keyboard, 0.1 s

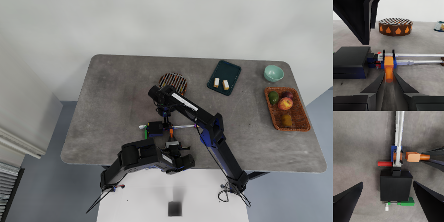R -1 892 448, -4 100 0, 12 1 -99, 87. L 46 945 370, -8 27 96, 100 1 8, 11. Camera 979, 2 87 49, 100 -2 0

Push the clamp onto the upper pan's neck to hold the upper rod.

R> a3 f3 s3 L> x11
